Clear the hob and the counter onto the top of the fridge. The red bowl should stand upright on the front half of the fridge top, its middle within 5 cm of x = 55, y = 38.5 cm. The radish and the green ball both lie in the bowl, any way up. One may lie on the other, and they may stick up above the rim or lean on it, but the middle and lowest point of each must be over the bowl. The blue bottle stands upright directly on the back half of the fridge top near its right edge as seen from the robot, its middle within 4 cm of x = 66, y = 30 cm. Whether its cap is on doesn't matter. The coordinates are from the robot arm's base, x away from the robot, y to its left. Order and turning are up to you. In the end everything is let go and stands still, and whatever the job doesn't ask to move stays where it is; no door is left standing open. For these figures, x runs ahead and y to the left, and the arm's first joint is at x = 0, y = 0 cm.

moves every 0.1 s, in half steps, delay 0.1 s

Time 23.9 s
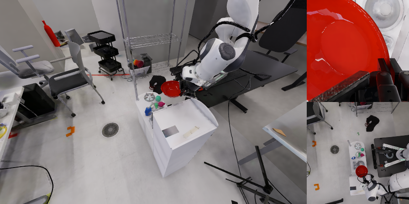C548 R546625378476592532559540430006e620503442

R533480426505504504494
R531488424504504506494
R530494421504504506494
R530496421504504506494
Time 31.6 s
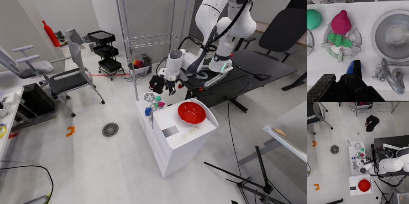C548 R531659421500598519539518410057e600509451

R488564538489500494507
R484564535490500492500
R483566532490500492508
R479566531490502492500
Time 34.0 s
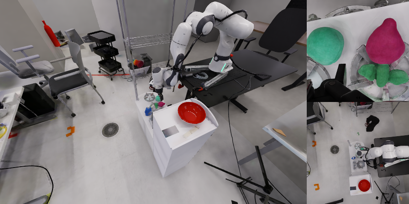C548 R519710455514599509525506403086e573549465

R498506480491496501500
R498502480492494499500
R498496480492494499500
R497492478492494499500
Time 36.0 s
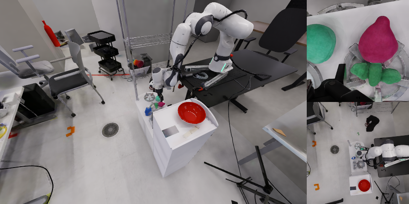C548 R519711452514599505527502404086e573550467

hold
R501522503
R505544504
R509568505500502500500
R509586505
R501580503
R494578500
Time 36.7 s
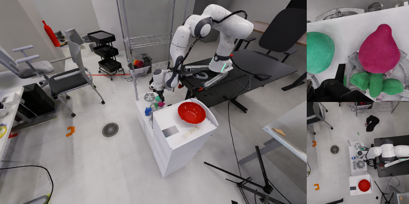C548 R522716453514599506527502404086e572554467

R488570498
R484564499
R484560499
R485554499
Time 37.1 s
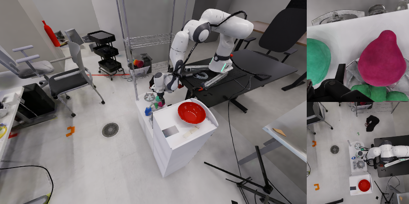C548 R523723453515599506527502404086e572560467

R485550499
R487546500
R485538499
R487538500
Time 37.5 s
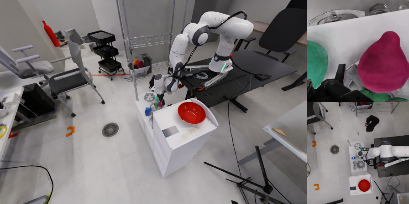C548 R524727453514599506527502404086e572565467

R487538500
R489538501
R489534501
R487530500
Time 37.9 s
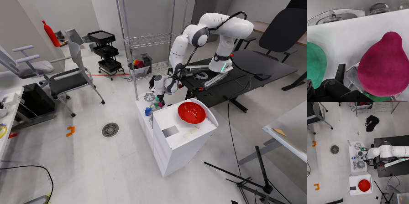C548 R524730453514599506527502404086e572567467

R487526500
R487522500
R487522500501504503460
R489522501501504503460
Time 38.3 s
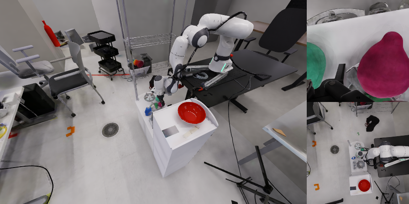C548 R523730453514599505527502404085e572568467

R491520501501502503460
R493516502501502503460
R495508503502502501460
R495502503502502501460
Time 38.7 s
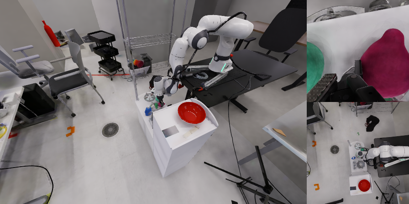C548 R523733453514599505526501403055e573570467

R495502503502500501460
R497502501502500501460
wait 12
R501478503
R501452503
R503408499
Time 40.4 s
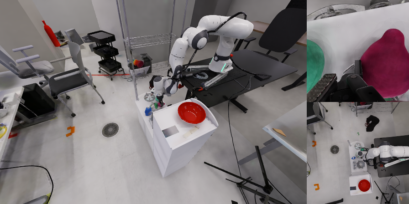C548 R522733453513599505526502403055e573570467

R505364497
R517328487
R527354490
R544348483
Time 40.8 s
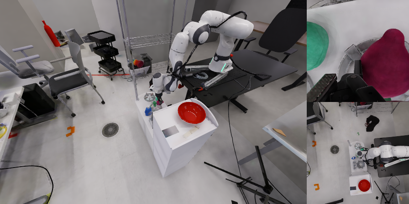C548 R518721451510599505526502403055e573560466

R561350469502500494490
R569342455502498494490
R566374467502498494490
R571370456502498494490
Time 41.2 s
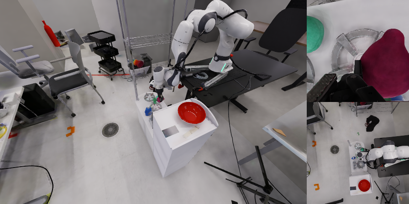C548 R519703444509599504527502404055e575544463

R573368450502498494490
R577356439
R569382457
R570376453501498496490
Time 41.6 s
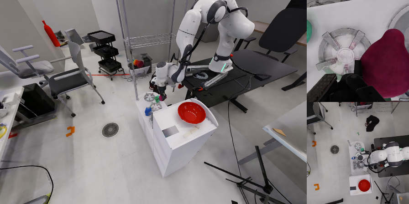C548 R523689435509600504528501404055e581531460

R571372452
R573360444
R576348434501498496490
R569380457
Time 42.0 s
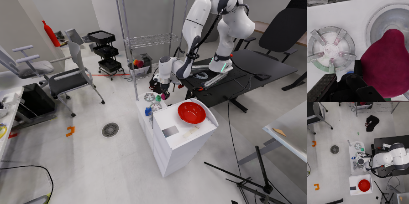C548 R527674424508600504529501404055e588520457

R571380458
R571380458501498496490
R572370448
R575358438501496498490
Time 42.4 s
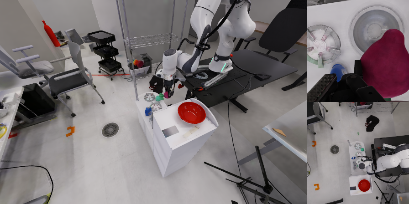C548 R532656412507600503530501405055e598508456

R576350436
R576354441501496498490
R572362446
R569380449503496499490
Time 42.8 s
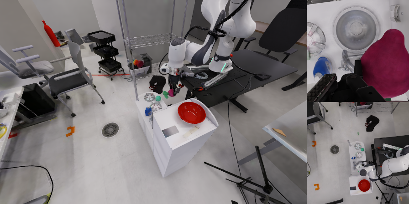C548 R538639399506600502532500405055e606501456

R565396450
R559416448503496499490
R553430448
R551444447504496501490
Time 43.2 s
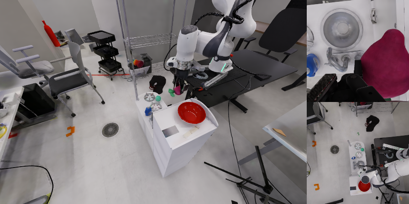C548 R544625388506600501533499406055e614496457

R550452445
R549462440506498502490
R547468440506496502490
R544478437506496502490
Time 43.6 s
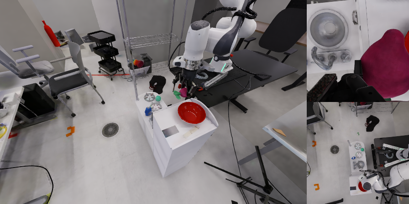C548 R551619376505600499534497406055e616495455

R540490435508496502490
R538502435508496502490
R535508432508496502490
R531520437508498502490
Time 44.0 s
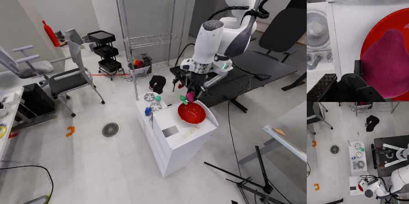C548 R557617363505600499535497406055e617497451

R528528442508498502490
R520544458508498502490
R514554471508498502490
R506560487508498502490
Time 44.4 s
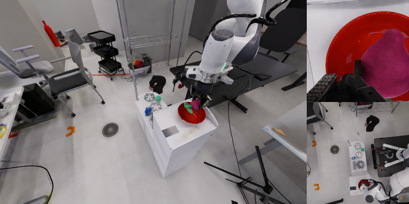C548 R562622353505600499536498407055e616502444

R499556496505498504490
R496548501
R496536505
R496526507
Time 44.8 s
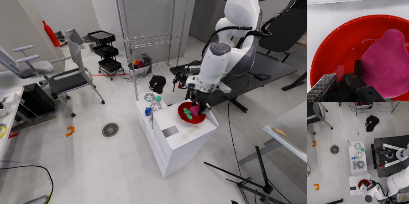C548 R563632351505600501536499407055e614508440

R498518508
R498514508
R497508510
R497508510
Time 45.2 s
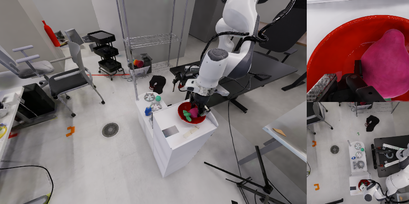C548 R563636350505600500536499407055e613510439

R497510510
R497512510
R497508510
R497502510
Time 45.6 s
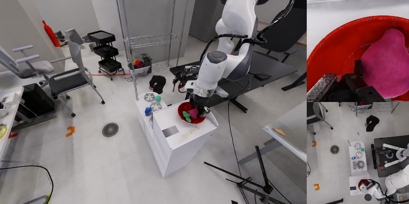C548 R563638350505600500536498407055e613511438

R497496510
R497494510
R499494510
R501494509
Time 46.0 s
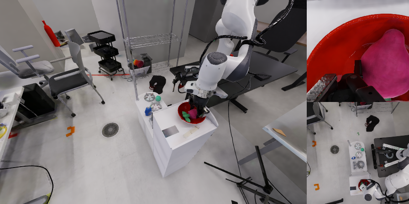C548 R562639351504600501536500407055e612511438

R504494508
R506494506
R506494506
R506494506
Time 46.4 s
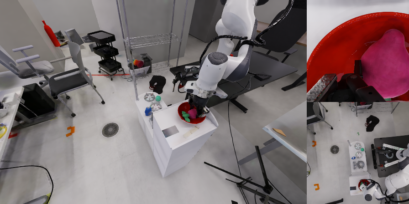C548 R562639351503600502537501407055e612511438

R506496506
R506498506
R504498506
R503500505
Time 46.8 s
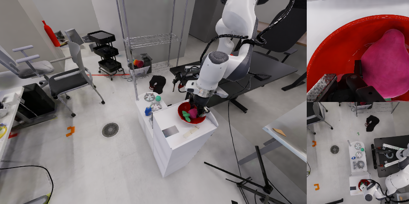C548 R562638351503600502537501407055e613510438

hold
hold
hold
hold
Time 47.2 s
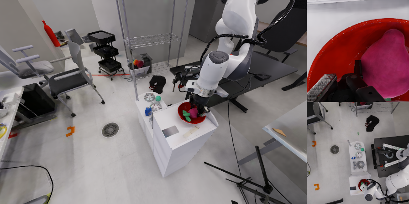C548 R563638352503600502537501407055e613510438

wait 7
R499498497500500500519
R499498497500500500519
R499496497500500500519
R499494497500500500513
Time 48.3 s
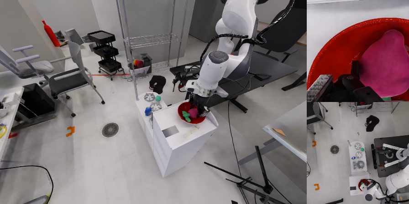C548 R563638352503600502537501407065e613510439

R499470497
R499446497
R494420511
R494404525503502499500
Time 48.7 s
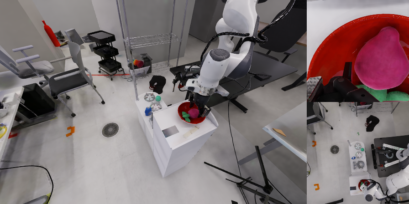C548 R562634351502600501537500407074e613508440

R487418553503504497500
R482442574504506495500
R480470592504508493500
R480490601504508493500
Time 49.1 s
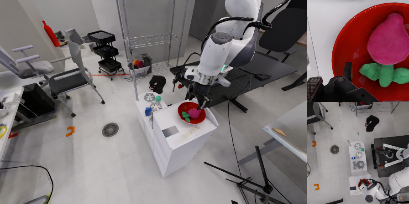C548 R558623356501600501533501406074e615502445

R482500601502508492500
R482500599502506494500
R480500594500506494500
R478500592499506496500
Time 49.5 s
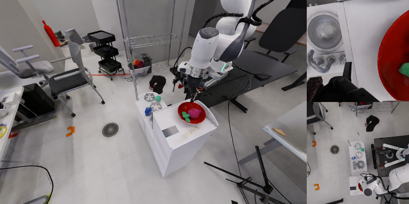C548 R553623371503600504528503404074e615498451

R477504589497508495500
R475508589497508497500
R476516587497508497500
R476520585497506497500
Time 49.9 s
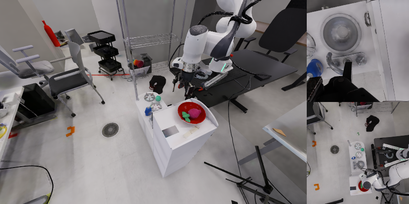C548 R548624384504600505523503403074e615496456

R477528583497506495500
R478532579497508495500
R477538577497508495500
R476542574497508497500
